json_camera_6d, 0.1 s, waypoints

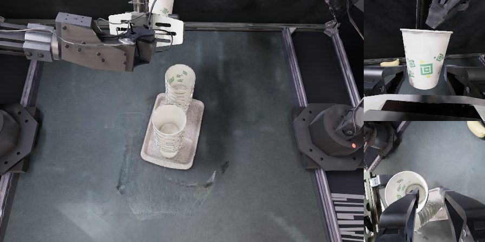R -31 -313 574, -70 44 56, 38 -44 81, 29. L -54 -231 592, 16 -58 80, 99 11 -12, 56. Camera 711, 5 -40 -92
{"right": {"position": [-0.031, -0.313, 0.574], "rotation": [-0.608, -0.781, -0.141, 0.378, -0.440, 0.814], "gripper": 0.029}, "left": {"position": [-0.054, -0.231, 0.592], "rotation": [0.019, -0.808, -0.589, 0.987, 0.110, -0.119], "gripper": 0.056}}

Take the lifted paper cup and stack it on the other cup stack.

{"right": {"position": [-0.042, -0.289, 0.589], "rotation": [-0.591, -0.790, -0.163, 0.368, -0.444, 0.817], "gripper": 0.030}, "left": {"position": [-0.054, -0.231, 0.592], "rotation": [0.009, -0.810, -0.587, 0.988, 0.100, -0.122], "gripper": 0.046}}
